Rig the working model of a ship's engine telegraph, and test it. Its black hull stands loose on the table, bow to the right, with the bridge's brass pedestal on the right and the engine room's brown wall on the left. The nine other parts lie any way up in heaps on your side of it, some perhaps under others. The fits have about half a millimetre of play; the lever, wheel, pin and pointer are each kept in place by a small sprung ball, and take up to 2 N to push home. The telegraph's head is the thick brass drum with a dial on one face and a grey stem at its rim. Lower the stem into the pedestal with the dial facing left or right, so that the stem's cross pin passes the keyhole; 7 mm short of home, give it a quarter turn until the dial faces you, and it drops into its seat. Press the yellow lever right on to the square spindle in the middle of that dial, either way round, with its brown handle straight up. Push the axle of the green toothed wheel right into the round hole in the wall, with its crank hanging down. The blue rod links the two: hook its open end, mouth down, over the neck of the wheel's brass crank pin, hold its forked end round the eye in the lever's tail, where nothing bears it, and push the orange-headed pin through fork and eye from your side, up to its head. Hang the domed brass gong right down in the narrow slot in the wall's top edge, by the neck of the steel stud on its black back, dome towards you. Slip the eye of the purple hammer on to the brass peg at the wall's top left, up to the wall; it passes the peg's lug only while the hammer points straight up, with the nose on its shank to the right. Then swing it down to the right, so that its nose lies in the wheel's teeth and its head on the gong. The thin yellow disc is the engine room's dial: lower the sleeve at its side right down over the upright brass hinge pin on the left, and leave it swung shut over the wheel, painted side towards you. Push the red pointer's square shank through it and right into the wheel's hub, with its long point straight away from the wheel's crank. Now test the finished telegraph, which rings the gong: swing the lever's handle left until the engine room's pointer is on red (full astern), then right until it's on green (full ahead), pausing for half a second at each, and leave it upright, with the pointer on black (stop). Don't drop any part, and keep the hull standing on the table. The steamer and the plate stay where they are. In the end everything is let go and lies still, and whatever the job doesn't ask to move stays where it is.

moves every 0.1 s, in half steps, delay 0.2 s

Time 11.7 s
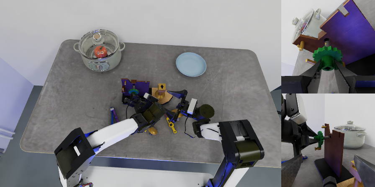C563 R531668329410494544544500590089 L494672337466535587569572499020

L498500508
L500504506
L500504506
L500504508
L502504508
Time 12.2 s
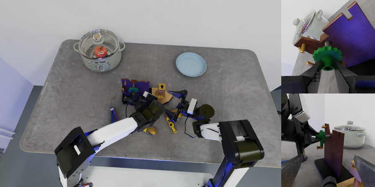C563 R531668329410494544544500590089 L493671339465534588570571500020

L503504514
L503504520
L500500500500500500490
L500500500
hold
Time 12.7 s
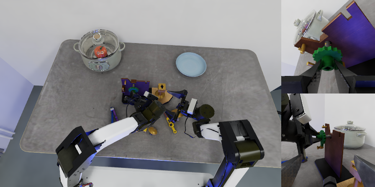C563 R531668329410494544544500590089 L493671339465533588568573500020

hold
L498502498498502498490
L498506496496506496490
L500506494496506496490
L502504496496504498490
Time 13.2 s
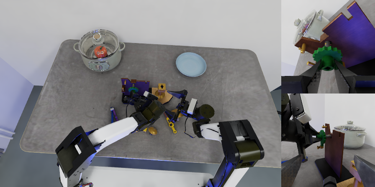C563 R531668329410494544544500590089 L493671339465533588569572500020

L502504498
L502504500
L502504502
L502504502
hold
